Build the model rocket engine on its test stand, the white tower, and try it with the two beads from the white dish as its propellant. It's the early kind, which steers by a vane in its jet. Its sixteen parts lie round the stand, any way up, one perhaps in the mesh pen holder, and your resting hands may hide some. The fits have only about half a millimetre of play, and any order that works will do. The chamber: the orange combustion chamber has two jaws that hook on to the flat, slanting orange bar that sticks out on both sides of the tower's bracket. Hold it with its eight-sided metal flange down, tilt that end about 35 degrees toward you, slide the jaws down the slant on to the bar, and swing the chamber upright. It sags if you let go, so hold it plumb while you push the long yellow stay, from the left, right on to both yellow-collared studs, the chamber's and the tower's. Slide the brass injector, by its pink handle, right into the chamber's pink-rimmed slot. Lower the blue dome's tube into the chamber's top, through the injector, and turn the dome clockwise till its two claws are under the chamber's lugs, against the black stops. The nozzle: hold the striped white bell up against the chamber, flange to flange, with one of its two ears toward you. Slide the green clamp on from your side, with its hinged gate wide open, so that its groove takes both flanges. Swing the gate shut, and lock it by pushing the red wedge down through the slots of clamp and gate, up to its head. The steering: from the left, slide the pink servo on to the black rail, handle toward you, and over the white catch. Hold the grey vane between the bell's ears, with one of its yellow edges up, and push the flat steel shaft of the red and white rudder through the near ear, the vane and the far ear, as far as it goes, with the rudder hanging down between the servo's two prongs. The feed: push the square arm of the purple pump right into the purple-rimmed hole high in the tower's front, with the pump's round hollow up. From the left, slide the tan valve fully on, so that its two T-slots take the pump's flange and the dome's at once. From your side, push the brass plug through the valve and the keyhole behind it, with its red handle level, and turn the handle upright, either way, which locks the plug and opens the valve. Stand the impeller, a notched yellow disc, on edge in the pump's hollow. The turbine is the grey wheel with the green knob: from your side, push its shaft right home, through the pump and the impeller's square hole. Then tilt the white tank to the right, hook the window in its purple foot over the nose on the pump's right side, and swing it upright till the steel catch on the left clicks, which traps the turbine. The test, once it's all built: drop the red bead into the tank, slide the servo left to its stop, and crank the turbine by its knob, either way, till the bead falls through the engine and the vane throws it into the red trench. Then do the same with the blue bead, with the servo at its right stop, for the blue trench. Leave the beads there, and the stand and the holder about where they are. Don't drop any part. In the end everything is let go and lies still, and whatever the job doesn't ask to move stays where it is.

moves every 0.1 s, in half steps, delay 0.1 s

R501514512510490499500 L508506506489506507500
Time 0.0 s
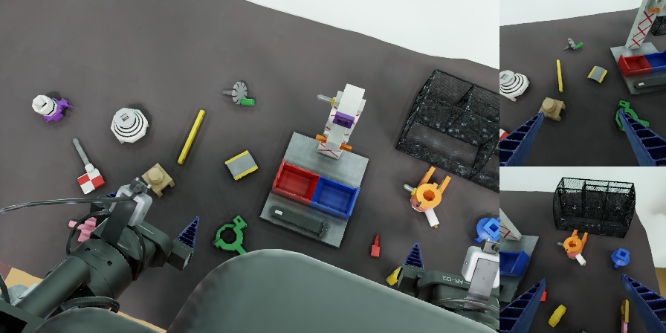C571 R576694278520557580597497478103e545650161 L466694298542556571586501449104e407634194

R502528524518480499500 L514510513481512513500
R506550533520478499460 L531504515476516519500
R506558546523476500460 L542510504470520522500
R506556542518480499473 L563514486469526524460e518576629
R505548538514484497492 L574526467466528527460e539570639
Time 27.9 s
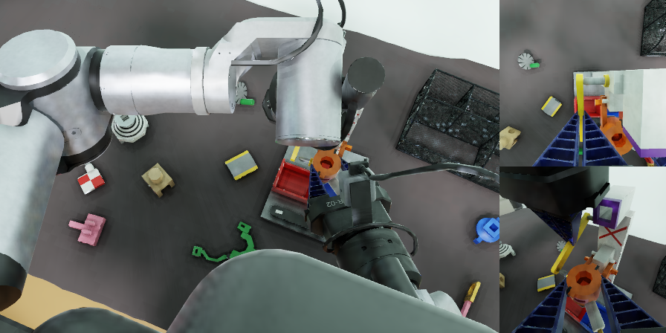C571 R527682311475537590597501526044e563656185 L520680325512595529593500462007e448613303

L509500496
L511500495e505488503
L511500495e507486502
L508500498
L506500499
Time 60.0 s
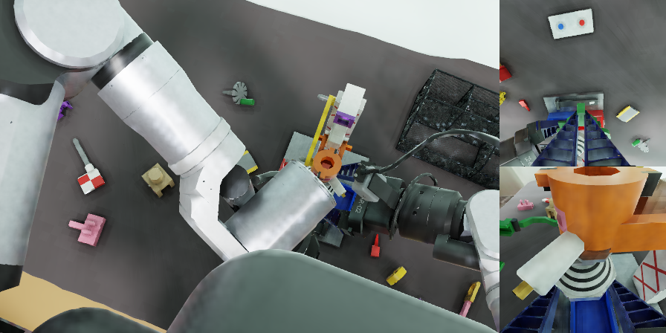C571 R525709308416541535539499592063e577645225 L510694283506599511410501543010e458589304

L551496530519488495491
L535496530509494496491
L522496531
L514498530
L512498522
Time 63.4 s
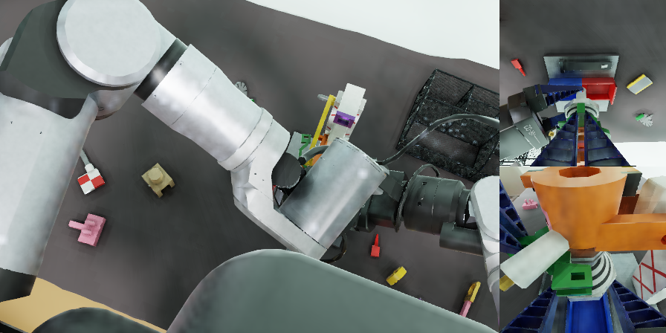C571 R526709309415542530534502594063e575642231 L523693297507597522407499536010e465593302

L504500516502500500491
L505500519
L503500520
L502500518
L502502510
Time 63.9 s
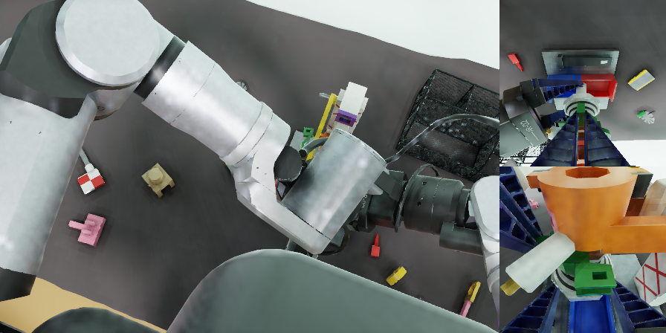C571 R526709309414542530534502594063e575642231 L524693301508597523407499536010e464593303

L501502506
hold
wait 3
L499500504502502500491
L501500506
L502500508
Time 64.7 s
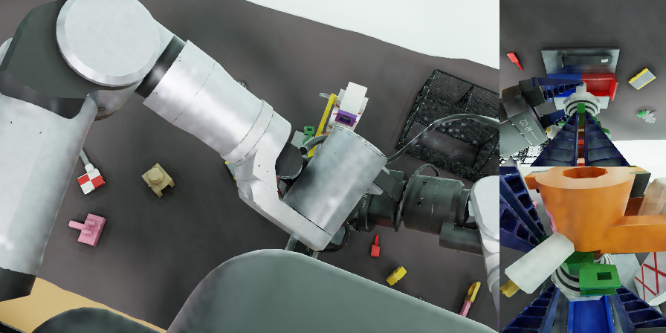C571 R526709309415542530535502594063e575642231 L525693301508597523407499537010e464593303

L502500510
L502500510
L502500510
L502500510
L502500510
L502498510
L502498510
L502500508
L502500508
L502498510
L502498510
L502500508
L502500508
L502498510
R498498500 L502500508
R499500502502500500490 L501502506504498499492
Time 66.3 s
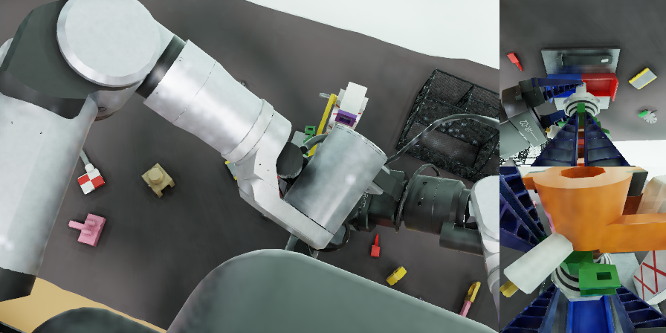C571 R526709309415543531535502594063e575642231 L525693301508597522407499537010e464593302

R499500504 L501502506
R499500504 L501500504
R499500504502502500490
R501500504
hold
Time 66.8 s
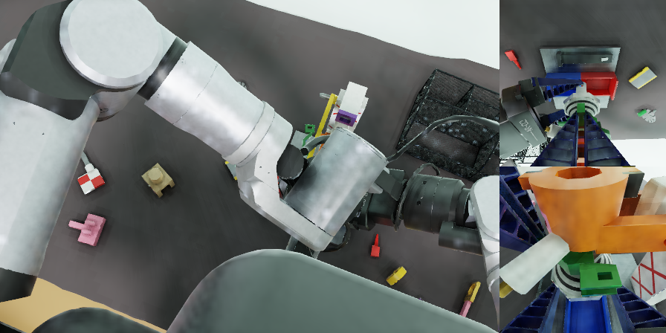C571 R526709310415543532535501594063e575642232 L525693302508597524407499536010e465594302

hold
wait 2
L500500500500500500514
L500500500500500500509
L500500500500500500505
L499500496
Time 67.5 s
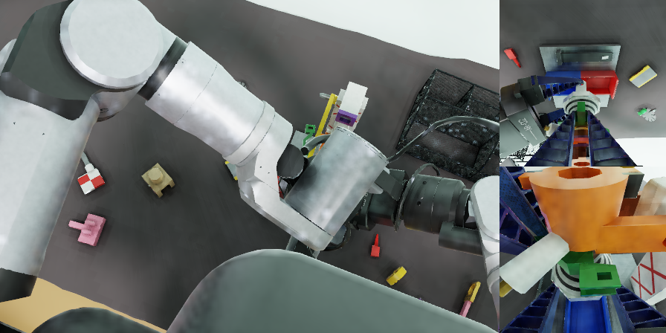C571 R526709310415542532535500594063e575642231 L525693302508597525407499536019e465593302

L498486492
L498472490
L484470479493494498500
L469476469488488495500
L436488452478480487540
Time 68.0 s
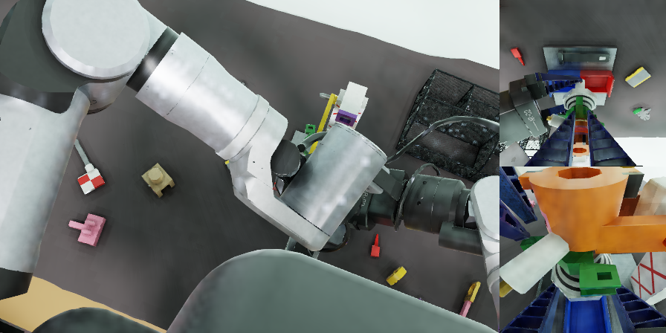C571 R526709310415542532535500594063e575642231 L523688300509597523405501532018e460591303

L412496438470474481540
L397500429459474475540
L398498423449474472540
L412496438443476471532
L435492446441480470515
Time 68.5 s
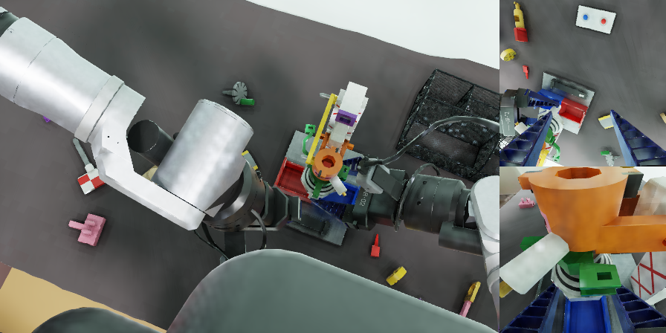C571 R526709310415543532535500593063e575642231 L500687285528596492404528504086e426590305

L458492473442478474500
L474496488447480478500
L490496502465484482500e457526476
L500496516458480482500
L509494518445478477500
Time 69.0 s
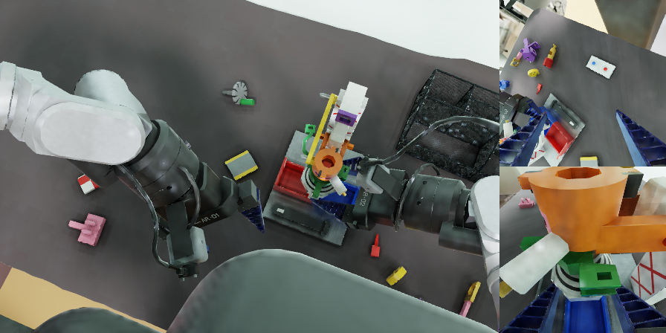C571 R526709310415543532536500593063e575642231 L492685279550576457413543474095e404594296

L520500538440472476500
L529506548439470480500
L537510563442466482500
L539514571445462485500
L537522579450458490500
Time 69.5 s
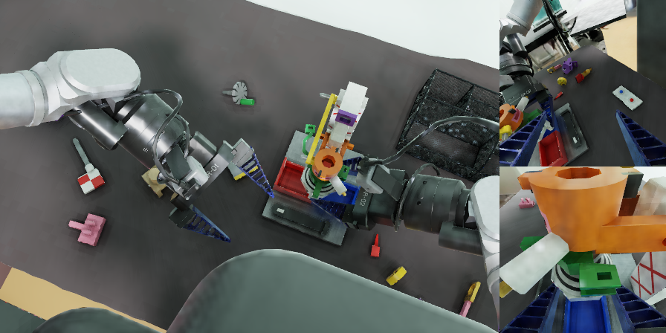C571 R526709310415543532536500593063e575642231 L500684289575534442434532432095e409616294

L535526582452454491500
L525526574460456496500
L517528566468460498500
L517520549479468499500
L514516531485476500500
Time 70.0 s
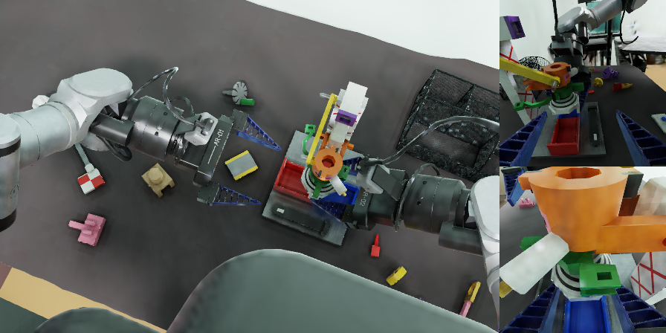C571 R526709310415543532536500593063e575642231 L507691308594512469468502405095e421633290

L524506513493488498500
L534504495
L531498492
L527496493
L517496496
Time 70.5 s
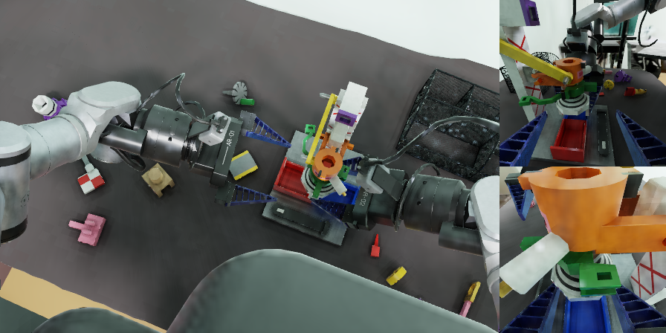C571 R526709310415543532536500593063e575642231 L513693309596510473473500404095e423636288

L508496498
L502496500
L502496500
L502496500
hold
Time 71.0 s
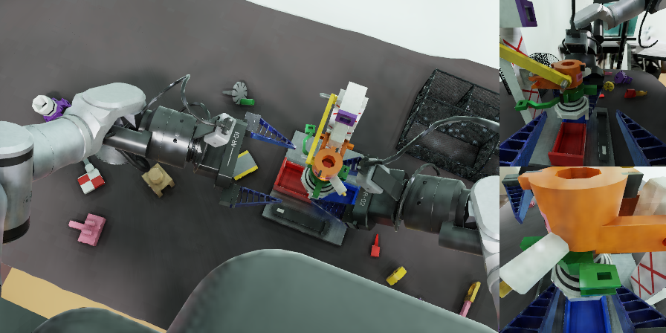C571 R526709310415543532536500593063e575642231 L514693309596510473473500404095e424636288

hold
hold
hold
L512500505
L521500511
L527498508
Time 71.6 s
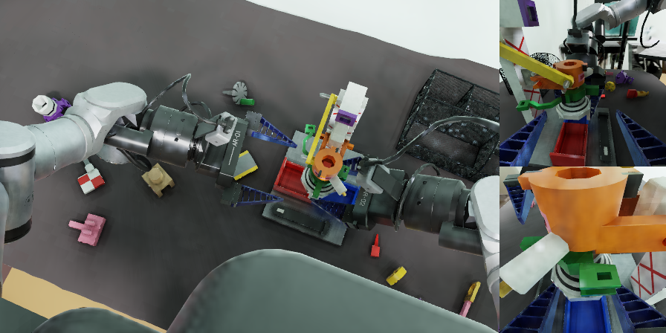C571 R526709310415543532536500593063e575642231 L516693309596510474474500404095e424636288

L526500504
L527502499
L526502496
L522502490
L523500486
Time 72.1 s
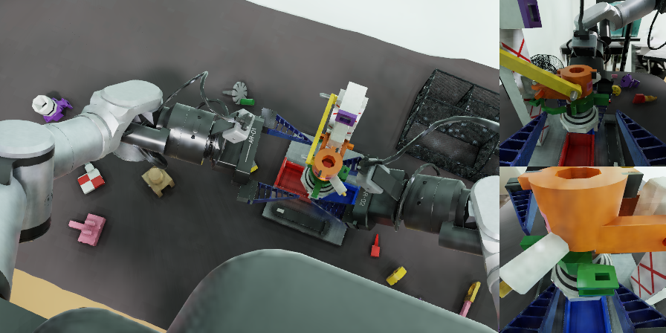C571 R526709310415543532536500593063e575642231 L522693310596510474474500403095e429637289

L522498480
L519500477
L513500478
L508500482
L504500484
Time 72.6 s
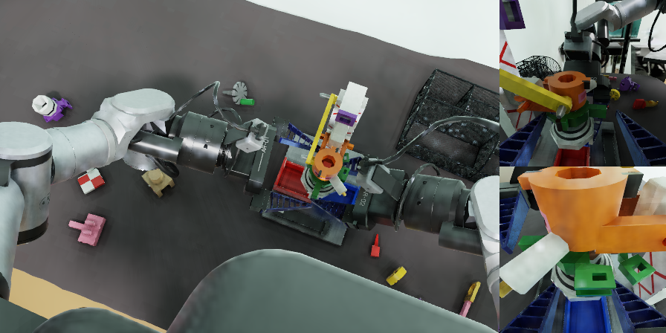C571 R526709310415543532536500593063e575642231 L527692306596510474474500404095e428637288

L503502495498500500491
L501502506498500500491
L502500510500500500495
L504500509500502500489
L504500509500502500489
